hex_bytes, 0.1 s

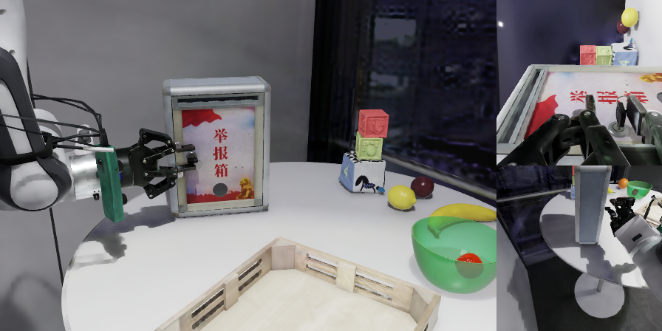R -117 319 854, 92 -2 40, 1 100 2, 37. Camera 473, 0 37 93, 100 0 0

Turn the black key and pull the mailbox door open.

7F880180F80080080095A
